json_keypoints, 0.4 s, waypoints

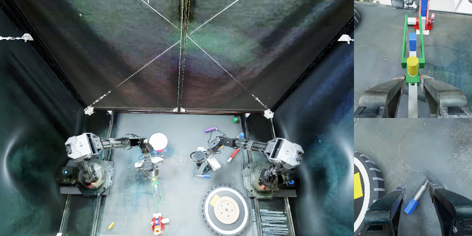R 29 -119 88, -56 42 -72, 78 54 -30, 33. L -9 132 84, -72 -23 -65, -27 96 -5, 19. Camera -213 27 1238, 44 -1 -90, 1 -100 2
{"right": {"points": [96.7, -169.6, 173.4, 8.7, -133.8, 95.4, 50.1, -105.1, 79.8]}, "left": {"points": [77.9, 160.2, 161.4, -14.3, 150.9, 82.7, -3.8, 113.1, 84.7]}}

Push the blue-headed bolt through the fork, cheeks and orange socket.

{"right": {"points": [38.3, -192.4, 181.5, -10.1, -163.4, 71.9, 45.2, -154.6, 64.4]}, "left": {"points": [89.6, 154.8, 149.7, -7.2, 148.6, 78.4, -4.1, 128.9, 78.6]}}
